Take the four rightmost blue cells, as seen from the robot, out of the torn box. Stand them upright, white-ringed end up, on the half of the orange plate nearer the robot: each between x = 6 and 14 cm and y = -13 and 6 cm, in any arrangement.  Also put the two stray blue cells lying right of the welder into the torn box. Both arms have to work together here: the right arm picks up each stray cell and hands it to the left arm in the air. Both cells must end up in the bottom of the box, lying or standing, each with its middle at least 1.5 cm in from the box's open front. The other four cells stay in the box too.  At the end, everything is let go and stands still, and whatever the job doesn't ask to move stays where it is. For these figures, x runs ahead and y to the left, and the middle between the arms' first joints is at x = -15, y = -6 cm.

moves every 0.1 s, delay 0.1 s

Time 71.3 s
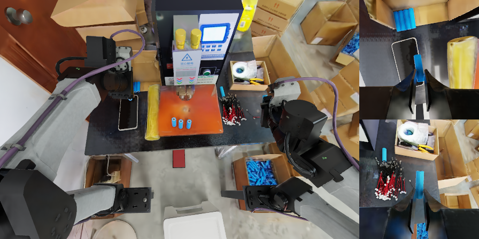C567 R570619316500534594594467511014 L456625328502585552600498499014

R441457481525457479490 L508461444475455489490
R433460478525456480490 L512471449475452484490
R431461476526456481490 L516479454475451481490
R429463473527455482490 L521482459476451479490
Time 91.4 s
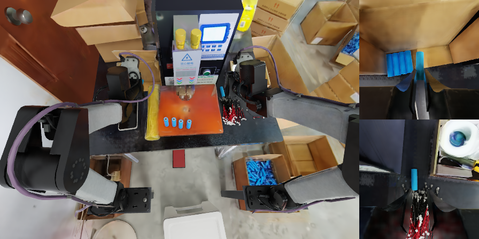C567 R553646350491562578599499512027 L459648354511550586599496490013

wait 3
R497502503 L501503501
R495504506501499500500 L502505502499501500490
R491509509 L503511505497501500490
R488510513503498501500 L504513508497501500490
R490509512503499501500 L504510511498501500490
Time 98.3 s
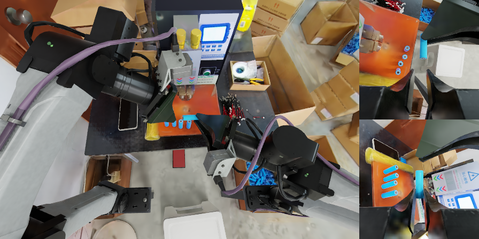C567 R510598293409509541514414549014 L498595294577564503524475406021

L500500496
R500502499 L499500497
R500503499 L499500498
R500503499 L499500498
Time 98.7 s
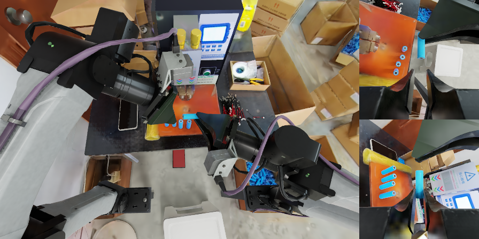C567 R510597293409508541514414549014 L498595293577563501523474406021

R500503500
R500503500
R500503500
R500503500
R500503500
R500502500
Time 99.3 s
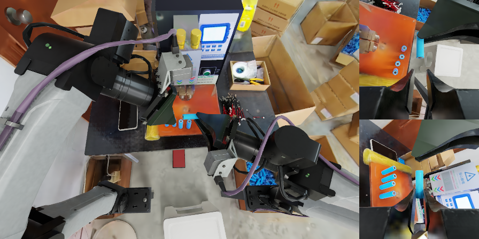C567 R510597293409508541514414549014 L498595292577563502523475406021

R500502500
R500502500
R500502500
R500502500
R500502500
R500502500
R500502500
R500502500 L504499504500499500523
R500502500 L508498507500498500523
R500502500 L514499508500498500514
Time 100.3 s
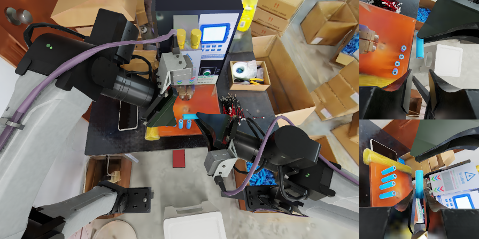C567 R510597293409508541514414549014 L498595292577563501522474406037

L518500512
L520502515502497500500
L519505517502497501500
L516508517502497501500
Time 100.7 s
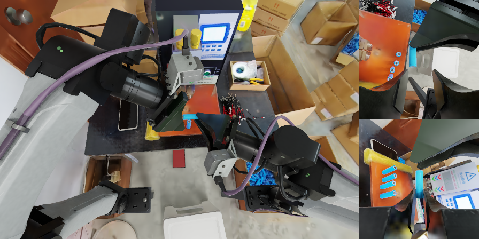C567 R510597293409508541514414549014 L504593290579562499520473406044

L512511515501497502500
L508510515501497502500
L505507515502497502500
L503506515502497502500
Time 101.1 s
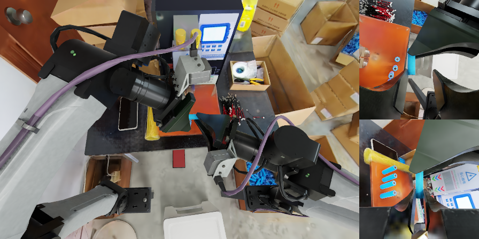C567 R510598293409509541514414549014 L506595290579562498520472406044

L503506515502497502500
L503506514502497502500
L502506514502497502500
L502506512501498502500
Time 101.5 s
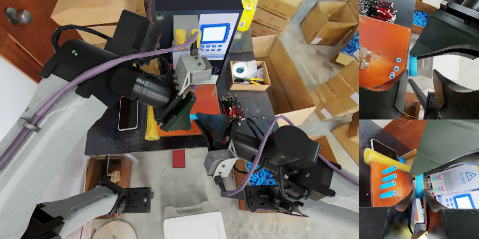C567 R510598293409509541514414549014 L507595292578562500521473406044

L501504508
L500502505
L500499502
hold
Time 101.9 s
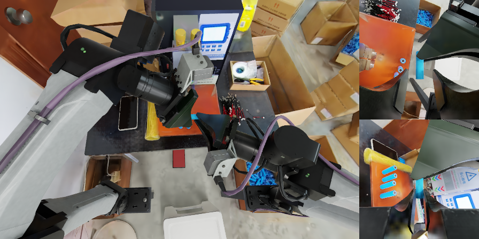C567 R510598293409509541514414549014 L507597294577563501523473406044

hold
hold
hold
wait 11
L500500499500500500460
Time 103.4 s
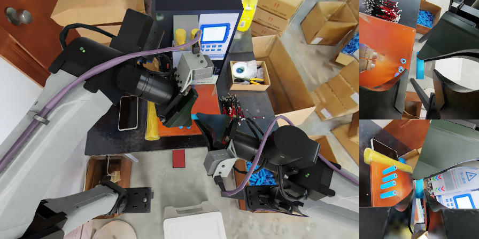C567 R510598293409509541514414549014 L507596294577563501523474406044

L500500499500500500460
L500500499500500500474
L500500500500500500488
L500500500500500500488
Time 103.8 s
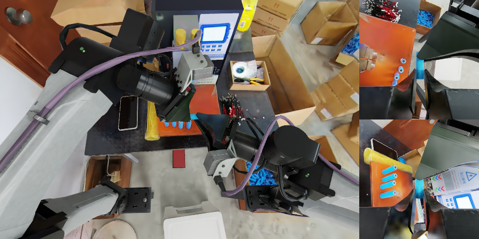C567 R510598293409509541514414549014 L507596294577563501523474406013

L499500500500500500488
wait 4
R500500500500500501537
R500500500500500501537
R500500500500500500530
hold
hold
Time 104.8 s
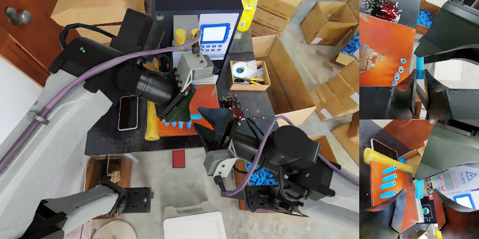C567 R510598293409509541514414549050 L507596294577563501523474406013

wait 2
R505505499499498499500 L490500498499499502490
R510510497497497498500 L480500497499498503490
R526519499491501497500 L460507503500485510490
R540530500485505495500 L443513509502473516490
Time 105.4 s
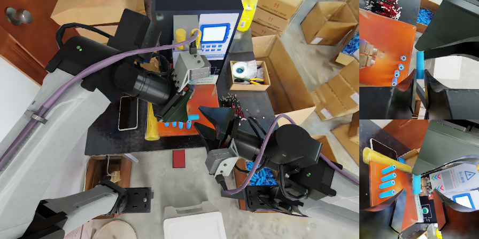C567 R512597294409508541515414549050 L504597294576565502525473407013

R553533500473514494500 L431519510504464521490
R557533498463521493500 L424526510503458523490
R557525495457524494500 L425529514503456522490
R559513495457527496500 L427530520503455521490
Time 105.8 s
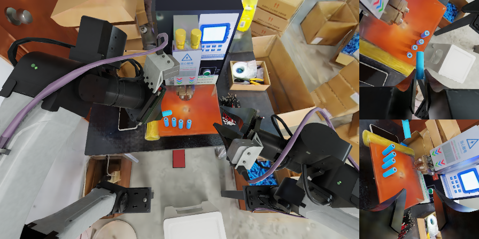C567 R528599295417519553524427564050 L482602297556577530562485423013

R560508495457529497500 L438528536505458515490
R559511493457529497500 L446526550508460509490
R552511494461526497500 L457526569510463502490
R545511496465522498500 L465527582511466496490
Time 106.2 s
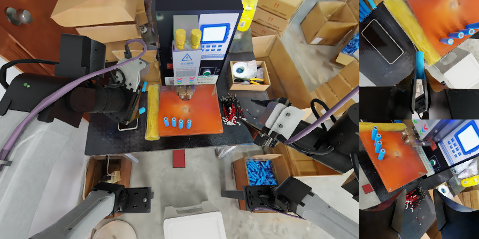C567 R546591298435536567547450573050 L466611306532582547587494452013

R532511496474515499500 L475529591515472492490
R521507495482510500500 L481529592520477490490
R508508491488503500500 L491526585527485489490
R503507491492501501500 L497523581532490488490
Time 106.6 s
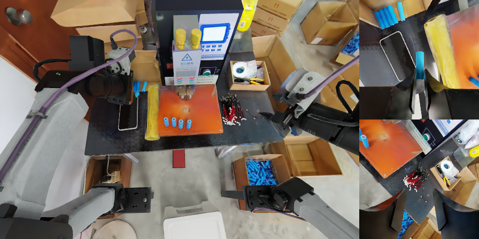C567 R555591300446548569558461572050 L460625328525576560596489473013

R501507492494500501500 L503523572532494489490
R501507492494500501500 L506521567532497489490
R501506493495500501500 L508517558529499491490
R500506493495500500500 L509514551527500493490
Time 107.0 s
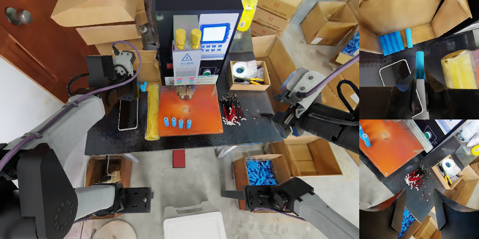C567 R555592300446549568558463573050 L461640343528562573596485475013

R500504494496500500500 L509510541523501495490
R500502496 L510509534520501496490
R500501498 L508508523514501497490
L507507514510501497490
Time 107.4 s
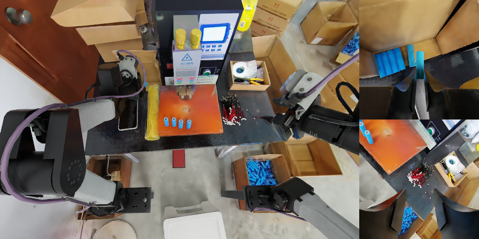C567 R555593298446552567558465574050 L462649352530552580595486474013

L506501508508501498490
L505498505507501498490
L504497504505501498490
L504498502504501498490
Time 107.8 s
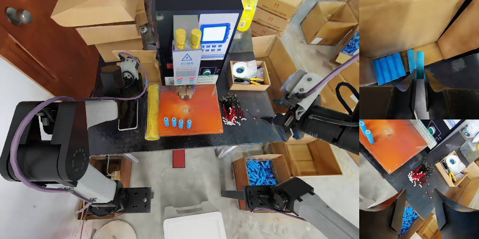C567 R555593298446552567558466574050 L463649354531549582595486473013

L504499502504500498490
L503499502504500499490
L503499501503500499490
L502499502
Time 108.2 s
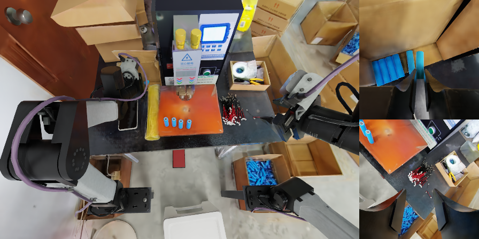C567 R555593298446552567558466574050 L463649354531547582595485472013

L501497502
L501498501
hold
hold
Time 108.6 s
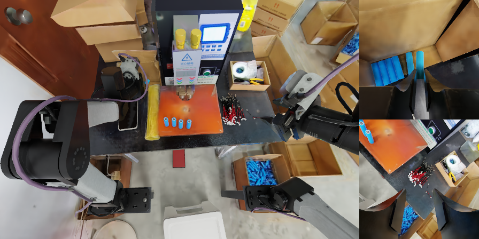C567 R555593298446552566558466574050 L464649354532545583595485472013

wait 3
L502502501499501500490
L504504501499502500490
L508508504498504500490
L511511507497505500490
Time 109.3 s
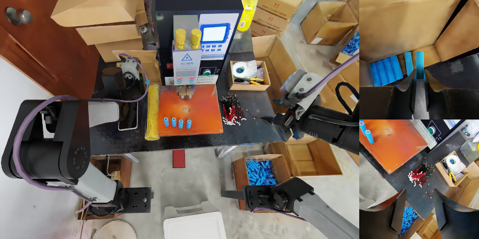C567 R555593298446552566558466574050 L465650354533547582594485471013

L509509510498505500490
L507503513500504500490
L504499513
L502499511500502500490
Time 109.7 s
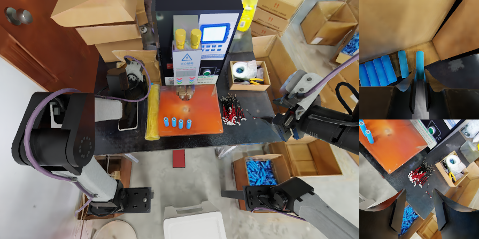C567 R555593298446552566558466574050 L467655355536549580593483469013

L501499511
L500500511
L500500509
L500500508
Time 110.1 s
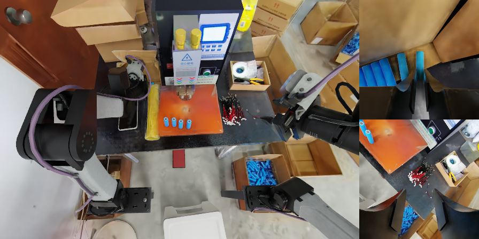C567 R555593298446552566558466574050 L467656356537550579593482468013

L499498508
L499498507
L499498507
L499498506
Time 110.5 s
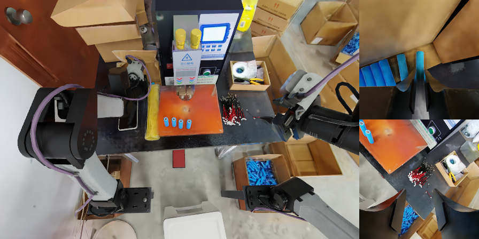C567 R555593298446552566558466574050 L467656357537549579593482468013

L499498506
L499498505
L499498503
L499498502
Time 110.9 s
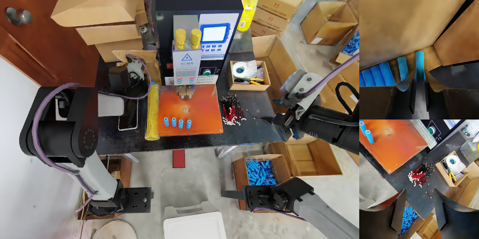C567 R555593298446552566558466574050 L467656358537549579593482467013

hold
hold
L499502498
L500502498
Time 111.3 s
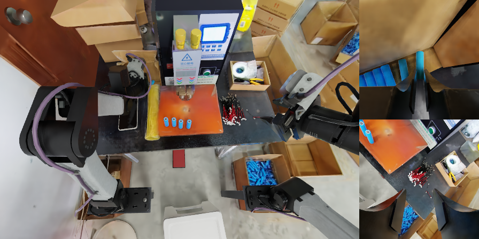C567 R555593298446552566558466574050 L467655359537548579593483467013

hold
hold
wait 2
L499500500499499500514
L499500500499499500507
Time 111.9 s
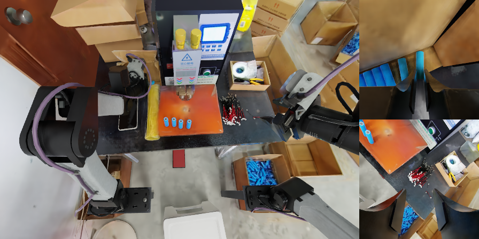C567 R555593298446552567558466574050 L468656358537549579593483467013

L500499500499499500506
hold
hold
L499499501
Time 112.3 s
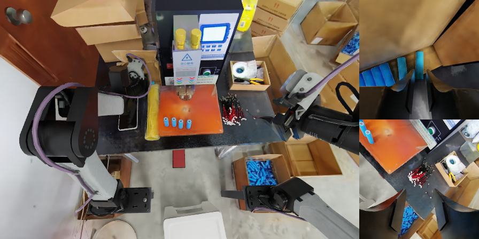C567 R555593298446552567558466574050 L468656358537550578593483467020

hold
L499499500
L499499500
L499497500
L499495499501499501500
L498493493500499501500
L497491488498499501500
L490484471492497503500
L482479457485495505500
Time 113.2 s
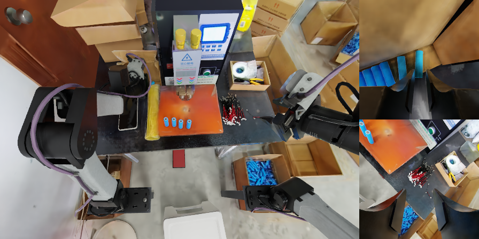C567 R555593298446552567558466574050 L467654356537552577593482468020

L476472446481492507500
L473472441478490509500
L473470444478489511500
L475464450480490513500
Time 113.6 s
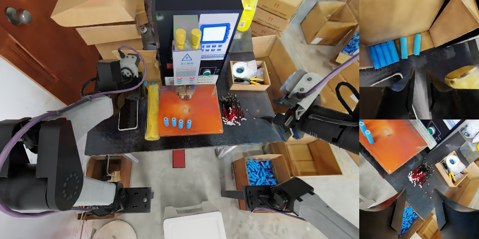C567 R555593298446552567558466574050 L462641343528564571596483477020

L481465468488493510500
L488469480495495508500
L492487487496497505500
L494496490497498504500
